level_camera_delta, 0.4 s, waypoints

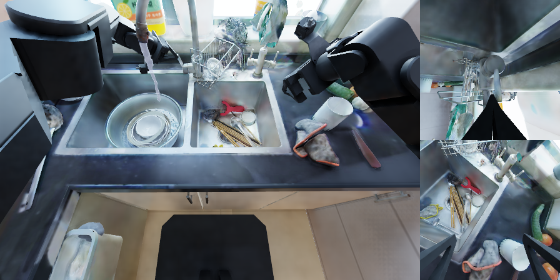R 238 277 344, -5 80 60, 79 -34 51, 99. L -132 368 574, 66 66 36, -45 -3 89, 0. Base. Camera 684, 0 87 50, 100 0 0

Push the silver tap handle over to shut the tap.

R496503499500499501499 L494502501500499501500 B500500500
